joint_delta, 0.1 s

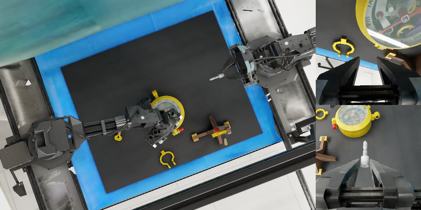R joints 1 -64 69 1 33 2, -1 -247 195, -2 79 -61, 100 -1 -4, 13. L joints -9 20 4 -20 59 -116, -131 15 106, -32 -10 -94, 44 -89 -5, 29. Camera -108 43 1361, 7 -2 -100, -35 -94 0

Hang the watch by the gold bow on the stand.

R544483503414498569487 L442479602491429570501
